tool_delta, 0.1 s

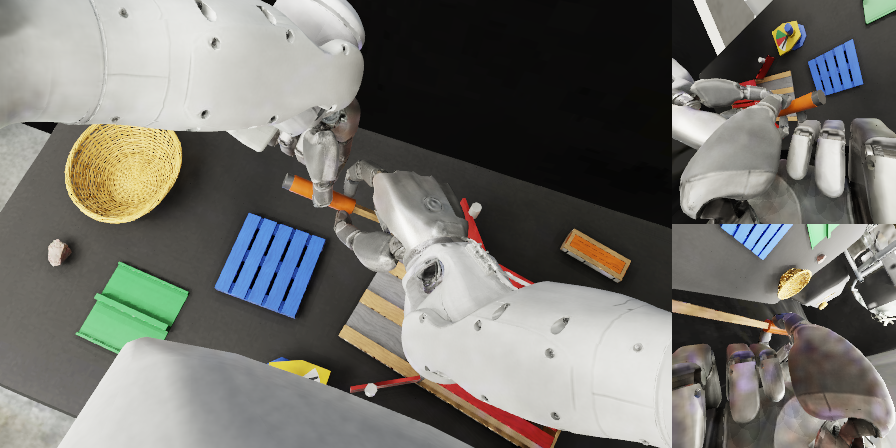R 10 599 256, -55 77 32, -35 14 -93, 15, tips -41 -85 191, -40 -108 191, -21 -78 98, -2 -81 93, 17 -87 81. L -17 590 263, -17 81 -56, 2 57 82, 16, tips -42 87 192, -41 111 191, -19 78 100, 0 81 94, 19 84 83. Camera 842, 0 93 36, 100 0 0

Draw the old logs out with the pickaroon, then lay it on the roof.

R500500500500500500485t500500500i500500500 L500500500500500500484
